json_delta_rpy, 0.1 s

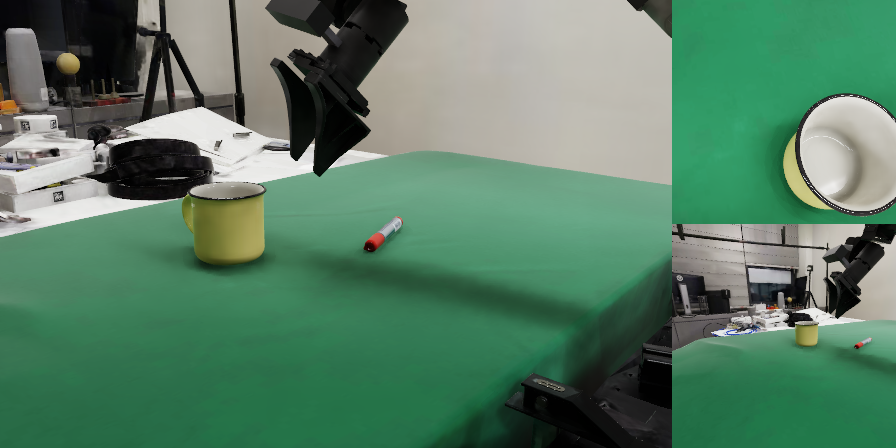R 536 92 132, 31 57 -76, 95 -27 18, 52. Camera 30 624 260, 63 -72 -27, -75 -66 0

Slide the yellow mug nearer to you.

{"arm": {"position": {"x": 3.9, "y": 8.6, "z": -1.4}, "rotation": {"roll": -0.1, "pitch": 0.0, "yaw": -0.1}}}
